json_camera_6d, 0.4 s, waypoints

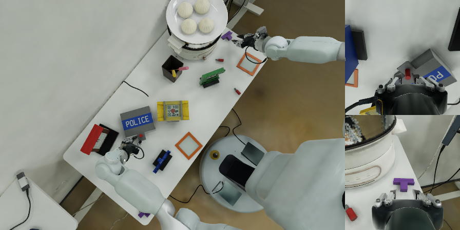R 366 -446 1218, -42 -44 79, 80 -59 10, 42. L -175 126 1081, 24 -27 93, -88 -47 10, 27. Camera 1176, 0 -17 -99
{"right": {"position": [0.366, -0.446, 1.218], "rotation": [-0.424, -0.678, -0.600, 0.802, -0.590, 0.099], "gripper": 0.042}, "left": {"position": [-0.175, 0.126, 1.081], "rotation": [-0.410, 0.843, 0.348, -0.879, -0.467, 0.097], "gripper": 0.027}}

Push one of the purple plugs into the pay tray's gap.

{"right": {"position": [0.367, -0.446, 1.218], "rotation": [-0.425, -0.678, -0.600, 0.802, -0.590, 0.099], "gripper": 0.042}, "left": {"position": [-0.179, 0.127, 1.066], "rotation": [-0.412, 0.840, 0.352, -0.879, -0.468, 0.089], "gripper": 0.028}}
